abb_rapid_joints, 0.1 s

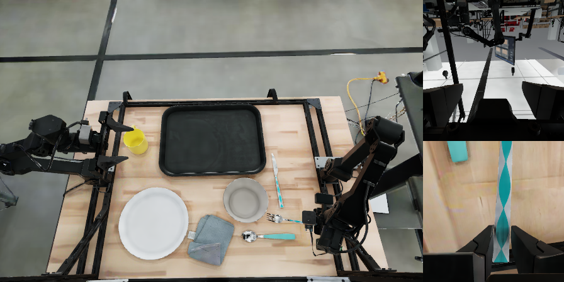R joints 62 83 51 -59 -1 71, -196 -355 73, 1 0 -100, 99 -15 1, 13. L joints -1 21 44 -24 1 2, -7 247 371, -3 -100 0, 100 -3 4, 80. Camera -321 7 1024, 44 1 -90, -1 -100 -1
T_ROB_R: MoveAbsJ [62.2,82.7,50.8,-59.1,-0.7,70.6], vmax, fine, tool0;
T_ROB_R: g_MoveTo 12.9;
T_ROB_L: MoveAbsJ [-0.6,21.3,44.1,-24.3,0.9,2.4], vmax, fine, tool0;
T_ROB_L: g_MoveTo 79.8;

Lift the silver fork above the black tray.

T_ROB_R: MoveAbsJ [61.3,82.2,52.0,-60.5,-0.6,69.6], vmax, fine, tool0;
T_ROB_R: g_MoveTo 0.0;
T_ROB_L: MoveAbsJ [-0.8,22.3,44.4,-24.6,0.7,4.8], vmax, fine, tool0;
